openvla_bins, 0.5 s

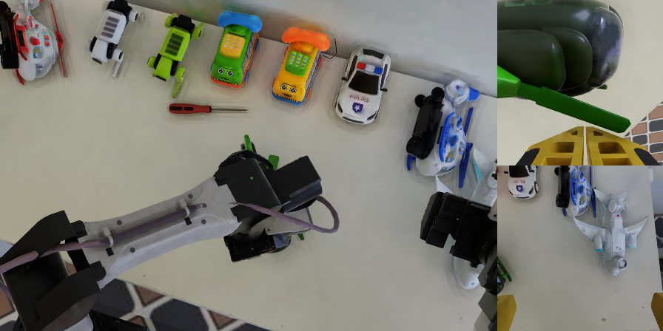R 285 71 749, 14 -18 97, 95 30 -8, 94. L -7 108 967, -3 30 95, 26 92 -29, 0. Camera 1061, 0 -30 -95

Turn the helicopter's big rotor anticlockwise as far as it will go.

128 128 128 128 128 128 255 174 127 130 129 129 128 0
